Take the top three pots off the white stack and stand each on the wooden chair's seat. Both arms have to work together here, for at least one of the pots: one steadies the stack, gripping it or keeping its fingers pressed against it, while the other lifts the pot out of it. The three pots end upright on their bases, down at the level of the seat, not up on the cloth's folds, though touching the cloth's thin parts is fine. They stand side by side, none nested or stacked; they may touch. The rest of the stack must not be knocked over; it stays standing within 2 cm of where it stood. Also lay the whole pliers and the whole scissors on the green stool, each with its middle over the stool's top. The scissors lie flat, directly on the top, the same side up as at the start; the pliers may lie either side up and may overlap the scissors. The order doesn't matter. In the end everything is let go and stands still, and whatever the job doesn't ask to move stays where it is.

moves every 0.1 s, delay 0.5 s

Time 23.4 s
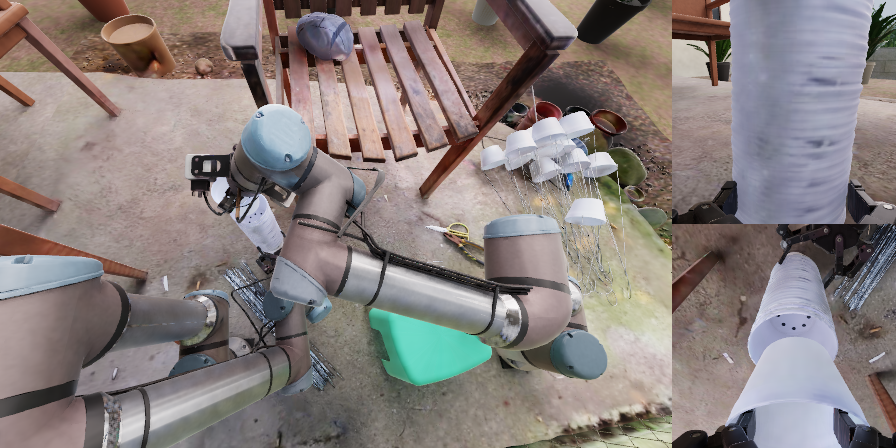C568 R443617317446581522462500408065 L448684310440527575578500563088

R500499500500500500523
R500499500500500500523
R512488507500501500523
R545462524500503500523
R589431543500505500523
R583437540500505500523
R614421546500506500523
R588442533500505500523
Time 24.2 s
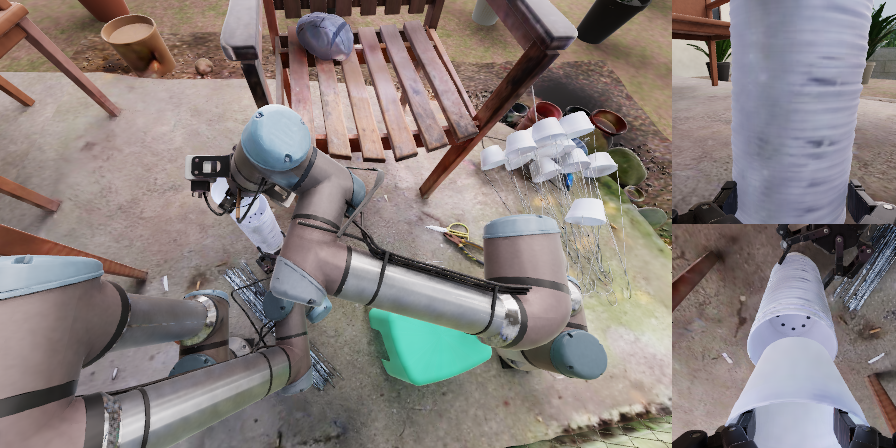C568 R443618317446581522462500407065 L448684310440527575578500563088

R603438532500506500523
R592448525500505500523
R571462518500504499523
R548476511500502499523
R526488505500501499523
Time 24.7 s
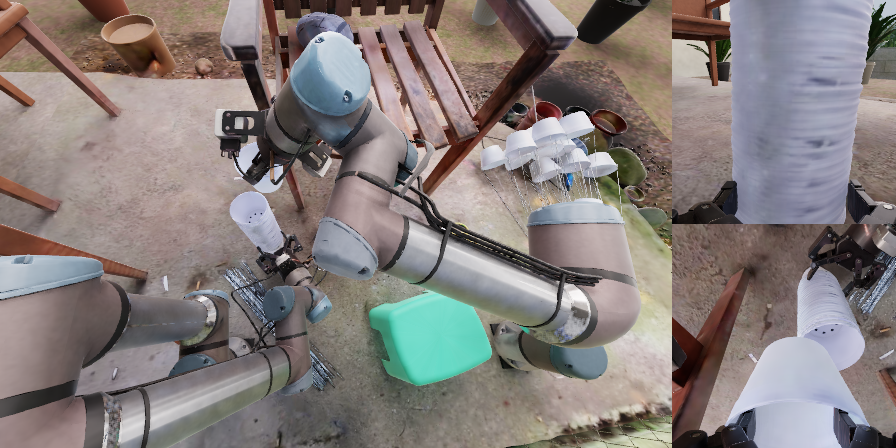C568 R467599329447581525457500410065 L448684310440527575578500563088

R513495502500500500523
R506499501500500500523
R503500500500500500523
R501500500500500500523
R500501500500500500523
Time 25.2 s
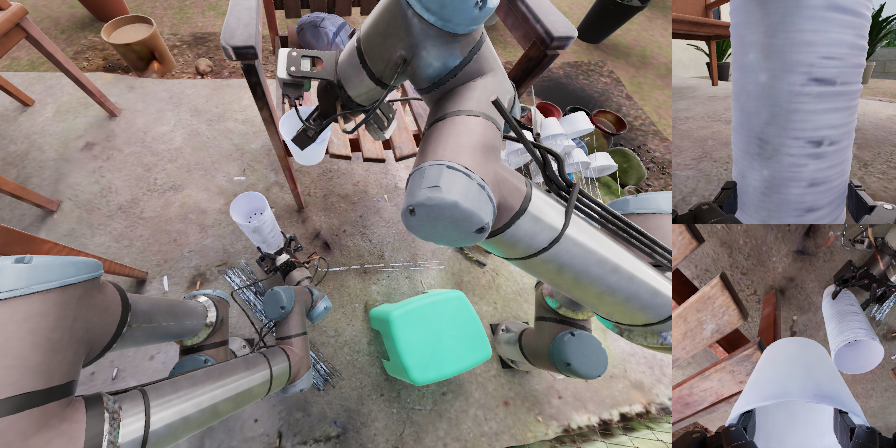C568 R489586335448581527454500411065 L448684310440527575578500563088

R499501500500500500523
R499501500500500500523
R499500500500500500523
R499500500500500500523
R515505532500506500523
